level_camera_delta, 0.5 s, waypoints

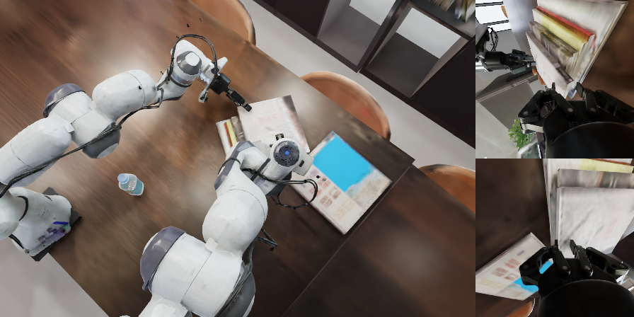R 163 1112 381, 11 94 31, -23 -28 93, 34. L 37 1132 575, 75 40 -52, -13 86 49, 56. Camera 1198, 0 95 31, 100 0 0

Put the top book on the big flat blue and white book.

R484495539503499502499 L500500500500500500499
